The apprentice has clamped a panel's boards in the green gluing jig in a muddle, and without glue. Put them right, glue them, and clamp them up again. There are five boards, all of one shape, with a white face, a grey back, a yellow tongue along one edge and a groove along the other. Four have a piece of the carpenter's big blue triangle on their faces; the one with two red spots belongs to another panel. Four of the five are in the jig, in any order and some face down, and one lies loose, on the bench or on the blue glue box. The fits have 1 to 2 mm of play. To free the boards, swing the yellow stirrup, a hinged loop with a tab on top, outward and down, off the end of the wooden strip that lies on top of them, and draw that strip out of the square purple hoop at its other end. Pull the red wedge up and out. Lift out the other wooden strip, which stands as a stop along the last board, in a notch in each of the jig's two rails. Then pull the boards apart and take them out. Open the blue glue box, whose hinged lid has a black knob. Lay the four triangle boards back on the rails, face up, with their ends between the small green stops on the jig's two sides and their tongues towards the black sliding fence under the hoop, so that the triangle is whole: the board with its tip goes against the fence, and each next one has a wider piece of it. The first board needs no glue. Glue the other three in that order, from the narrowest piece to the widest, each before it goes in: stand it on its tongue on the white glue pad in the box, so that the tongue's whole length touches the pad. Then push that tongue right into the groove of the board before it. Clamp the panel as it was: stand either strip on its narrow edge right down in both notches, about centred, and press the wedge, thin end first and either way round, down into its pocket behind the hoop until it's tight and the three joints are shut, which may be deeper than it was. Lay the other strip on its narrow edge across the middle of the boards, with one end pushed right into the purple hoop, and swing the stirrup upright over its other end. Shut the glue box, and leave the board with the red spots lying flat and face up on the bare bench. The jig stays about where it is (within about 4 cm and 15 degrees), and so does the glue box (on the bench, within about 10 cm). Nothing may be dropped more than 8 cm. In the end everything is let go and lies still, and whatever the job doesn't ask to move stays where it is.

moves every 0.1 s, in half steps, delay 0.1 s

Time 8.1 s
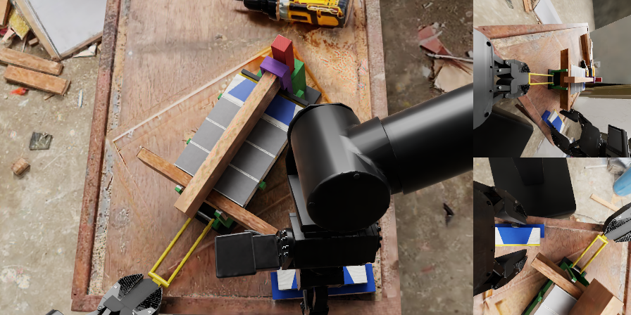C568 R485704275483598499495500600068e561607296 L428700273544561566583501444000e366599180

L504508495e507512490
L504504495
L502502499
L504502499
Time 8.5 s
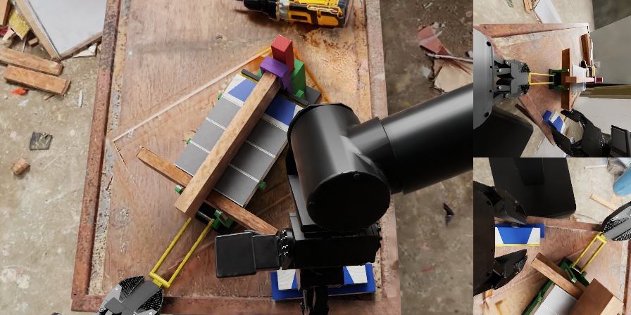C568 R485704275483598499495500600068e561607296 L428701272545560566583500444000e367601179

L504500499
L505500497
L503502497
L502500499
L502500499
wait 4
R500500500500500500467 L505472504500500500540
R500500500500500500467 L508442509500500500540
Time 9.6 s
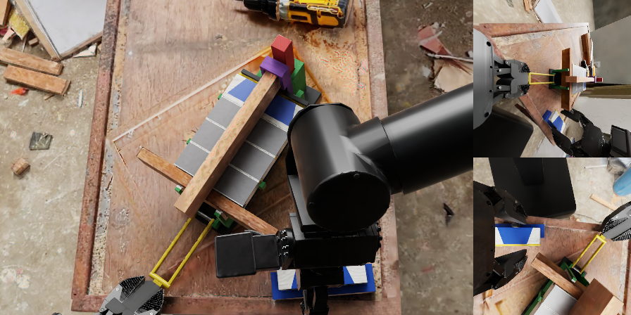C568 R485704275483598499495500600063e560607296 L428700272545560566583500444007e366598180

R500500500500500500473 L509426513500500500533
R500500500500500500485 L510430522499500502515
R500500500500500500485 L516432530499502502505
R500500500500500500485 L520432533499502502500
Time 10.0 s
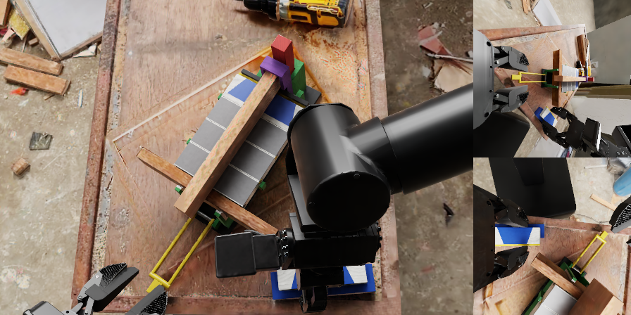C568 R485704275483598499495500600051e560607296 L431686275545561565583499444040e364590182

L522434540499500504500
L525438545
L528438548499500502500
R502478501499500502490 L533454553
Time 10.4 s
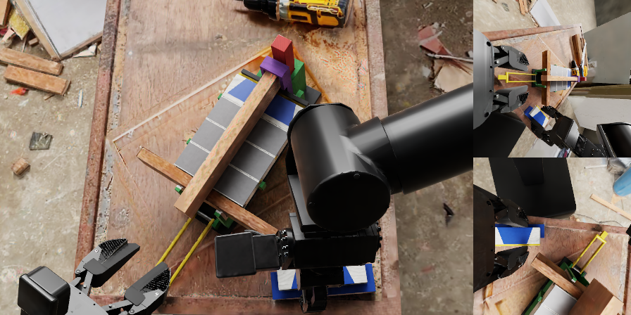C568 R485704275483598499495500600051e561606296 L436675282543564563583499444040e363591184

R501456502501500504490 L538462563502500501500
R502446509503502505490 L540468565500500500500
R501452513502504515490 L541476568
R503458518500506523490 L542488572501500502500
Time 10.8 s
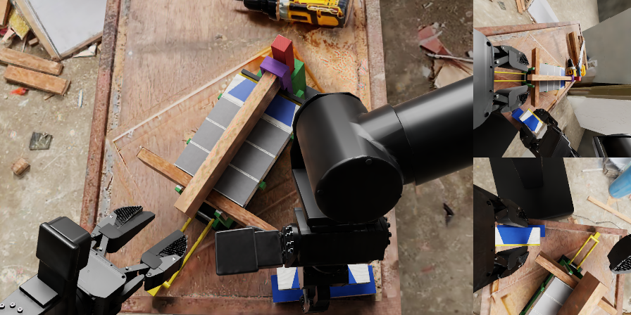C568 R486696275477597499496500600051e567603295 L443670293543565562582499443040e367606190

R507460512499506525490 L541498568e545594567
R504466507499506525490 L544502565e548580566
R505472505499506525490 L540512563500498500500
R506474508499506525490 L539520559
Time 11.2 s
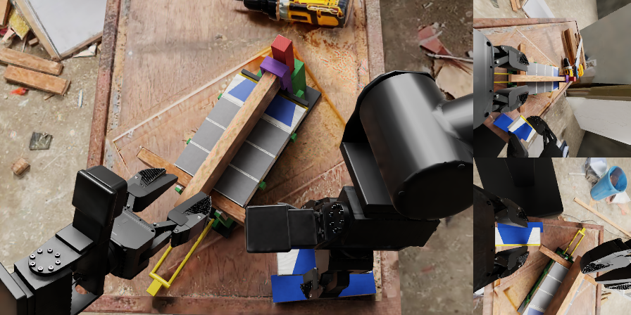C568 R487689279460592501500499600051e583599289 L451672306542567562583500444040e375621202

R508476509499506525490 L538530557
R509480513499506525490 L535540552
R512484510499506525490 L535546545
R513484518500508529490 L523526527
